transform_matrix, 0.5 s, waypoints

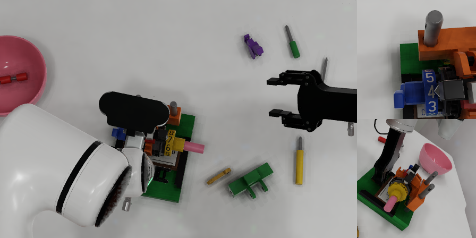R 394 -170 173, 36 77 -53, 80 4 59, 46. L 330 45 35, 22 -8 -97, -31 -95 1, 14. Camera 102 9 1035, 30 -3 -95, -9 -100 0
right matrix: -0.477 0.804 0.356 0.394 0.637 0.037 0.770 -0.170 0.606 0.594 -0.529 0.173; gripper: 0.046
left matrix: 0.926 -0.308 0.219 0.330 -0.297 -0.951 -0.080 0.045 0.233 0.009 -0.972 0.035; gripper: 0.014

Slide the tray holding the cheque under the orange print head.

right matrix: -0.477 0.804 0.356 0.394 0.636 0.036 0.771 -0.169 0.606 0.594 -0.529 0.173; gripper: 0.045
left matrix: 0.927 -0.307 0.215 0.330 -0.297 -0.952 -0.080 0.044 0.229 0.011 -0.973 0.036; gripper: 0.024
